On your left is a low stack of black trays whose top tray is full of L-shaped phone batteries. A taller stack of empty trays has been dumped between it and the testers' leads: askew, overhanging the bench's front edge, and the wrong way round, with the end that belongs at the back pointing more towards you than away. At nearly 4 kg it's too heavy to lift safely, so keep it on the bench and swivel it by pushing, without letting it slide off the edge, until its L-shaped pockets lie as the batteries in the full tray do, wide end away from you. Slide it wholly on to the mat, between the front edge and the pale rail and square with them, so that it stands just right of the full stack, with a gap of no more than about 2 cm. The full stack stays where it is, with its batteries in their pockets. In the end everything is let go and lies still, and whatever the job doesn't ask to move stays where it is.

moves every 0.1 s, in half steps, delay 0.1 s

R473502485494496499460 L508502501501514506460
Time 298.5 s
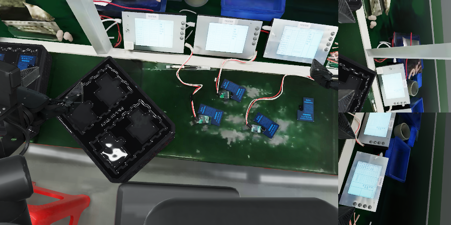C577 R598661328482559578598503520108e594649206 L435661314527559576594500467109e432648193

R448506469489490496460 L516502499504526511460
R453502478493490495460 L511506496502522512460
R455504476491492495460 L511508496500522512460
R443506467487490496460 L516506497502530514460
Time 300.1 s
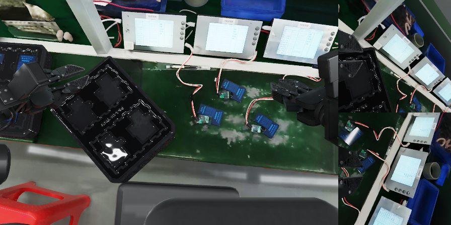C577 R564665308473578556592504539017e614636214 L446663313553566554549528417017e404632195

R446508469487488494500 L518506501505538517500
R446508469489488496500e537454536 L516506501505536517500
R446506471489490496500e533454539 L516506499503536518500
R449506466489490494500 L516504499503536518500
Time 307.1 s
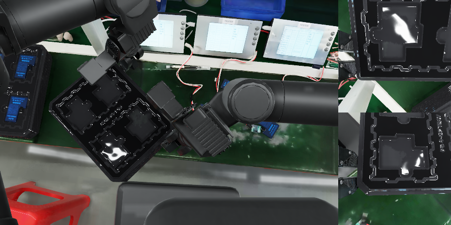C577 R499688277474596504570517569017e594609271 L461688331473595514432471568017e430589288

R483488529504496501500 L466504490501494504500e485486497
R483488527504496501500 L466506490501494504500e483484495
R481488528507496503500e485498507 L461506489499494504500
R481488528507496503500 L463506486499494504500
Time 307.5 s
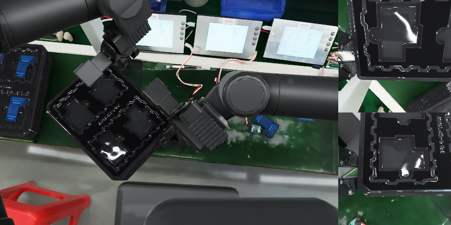C577 R498688279474597503567516573017e592608273 L458688332472595516430468564017e427587287

R480488526505496503500 L463506486499494504500
R482488526504496501500 L465508486499494504500
R480488526504496501500 L465508486499494506500
R480488526505496503500 L465508484499494506500
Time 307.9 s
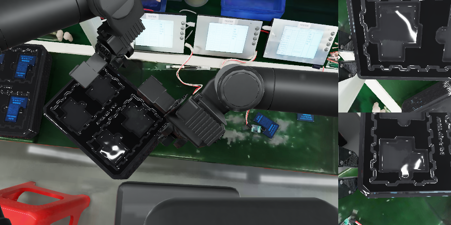C577 R496687281475597503564515576017e589607274 L454687332470594517428466560016e424587286

R482488524505496503500 L466508482499494504500
R482488524507496503500 L466508482499494504500
R480488524506496501500 L466508482499494504500
R480490524504496501500 L466508482498494502500
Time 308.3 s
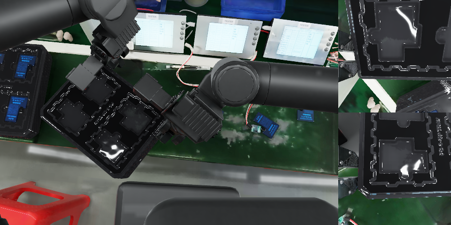C577 R495687283475597503560514579017e587606275 L451687332468593518426464556016e422587285

R480490524505496503500 L466510480496494503500
R480488524505496503500 L466510480494494503500
R480488522505496503500 L468510479494494503500
R480488522507496503500 L468508479494494503500
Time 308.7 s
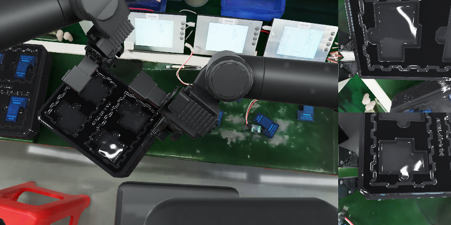C577 R494687284475597502557513581017e584605277 L447687332468593518423463553016e419587284

R480488522507496505500 L468508479494492503500
R480488522505496505500 L468508479496492503500
R478488522505496503500 L466510480496494503500
R478488522505496503500 L468510479494494503500
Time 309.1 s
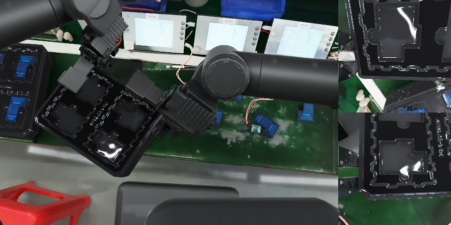C577 R492687286474597502553512584017e582604277 L444686332467593517421463549017e417587283

R479488520505494503500 L469510477494494503500
R478488522505496505500 L468508477494494503500
R478486522507496505500 L468508477494494503500
R477486520507496503500 L469508477494494503500
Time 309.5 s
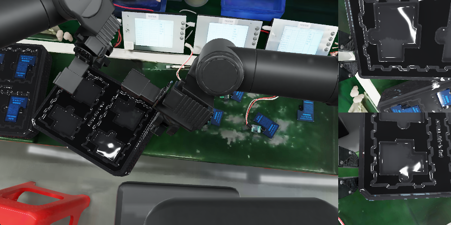C577 R490687288474597502549511586017e580603278 L440686331466593515419463545017e415586281

R479488518505494503500 L471508477494494503500
R477488518505494505500 L472508479494494503500
R477488518505496505500 L472508479496494503500
R477488518505498503500 L472508479496494503500
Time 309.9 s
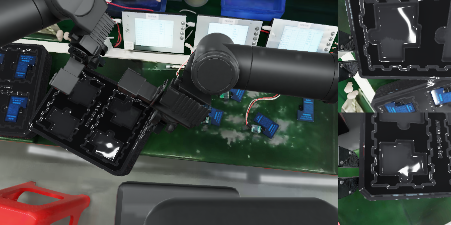C577 R489687289474596503545510589017e578602279 L437686330465593514417462542017e413586280

R478488516505498503500 L476508478494496503500
R495498507502498502500 L487506484496498501500
R512508498500498498500 L496506491
R518486497492514499500 L499506492
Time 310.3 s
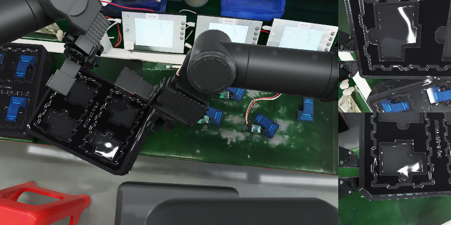C577 R488686290473596503543509590017e578602279 L434686329464592513416462540017e411586279

R519462495486528502500 L499506492
R515444503487534504500 L499504492
R513442502487534504500 L499504492
R502452489487534504500 L499504492
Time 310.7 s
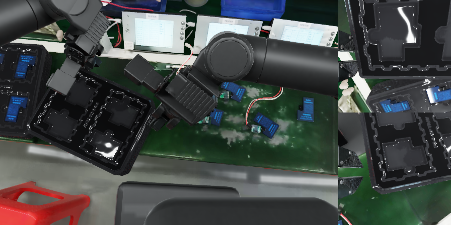C577 R491679288472596499559518578017e583600278 L434686329464592512416462540017e412586280

R494462477487534504500 L499504492
R479480463487532504500 L499504492
R468492457485532505500e505542485 L499504492
R463498450483532505500e499550482 L499504492
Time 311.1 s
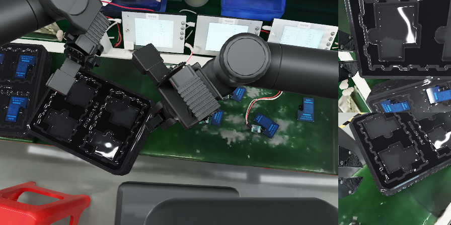C577 R489672284469595497576527559017e588602277 L434686329464592512416462540017e412586280

R459498450483534507500 L499504492
R459498450485532505500 L499504492
R458500449483532505500 L499504492
R456498449483532505500 L499504492
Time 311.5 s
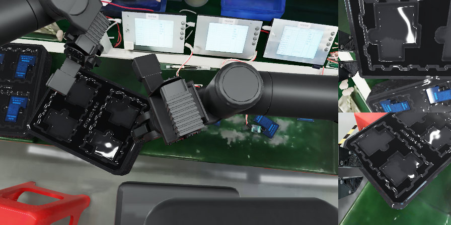C577 R481671276465593495587535535017e587610273 L434686329464593512416462540017e412586280

R457500451483532505500 L499504492
R455498451485532507500e478530490 L499504492
R457500451485532507500e476526490 L499504492
R459500450485530505500 L499504492
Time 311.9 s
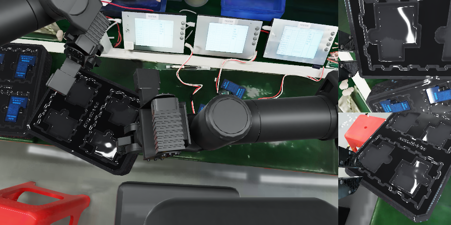C577 R472671268459591494591541508017e583618270 L434686329464593512416462540017e412586280

R459500452483532505500 L499504492
R474500466489518504500 L499504492
R476502468490514502500e475508498 L499504492
R473502474490520502500e470506501 L499504492
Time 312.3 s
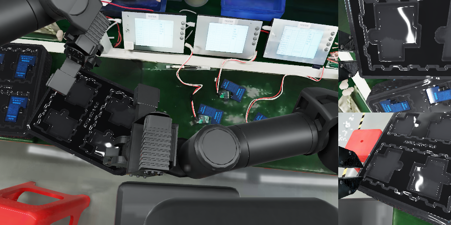C577 R466671260456589494589543487017e577624267 L434686329464592512416462540017e412586280

R472498470492518503500 L499504492
R485500482494510503500 L499504492
R486500480494508501500 L499504492
R487500484494510501500e480498504 L499504492
